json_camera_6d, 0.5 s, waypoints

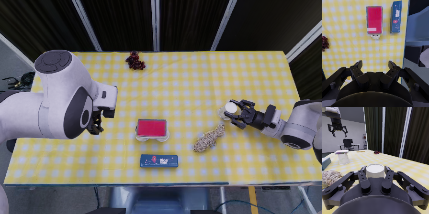R 316 4 836, -85 -42 31, 51 -78 35, 58. L -208 38 655, 0 39 92, -5 92 -39, 85. Camera 835, 1 -39 -92
{"right": {"position": [0.316, 0.004, 0.836], "rotation": [-0.089, -0.460, -0.884, 0.514, -0.781, 0.355], "gripper": 0.058}, "left": {"position": [-0.208, 0.038, 0.655], "rotation": [0.999, 0.043, -0.015, -0.045, 0.919, -0.391], "gripper": 0.085}}

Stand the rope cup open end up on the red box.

{"right": {"position": [0.316, 0.010, 0.851], "rotation": [-0.097, -0.454, -0.885, 0.515, -0.784, 0.346], "gripper": 0.058}, "left": {"position": [-0.208, 0.038, 0.655], "rotation": [0.999, 0.042, -0.014, -0.044, 0.920, -0.390], "gripper": 0.085}}
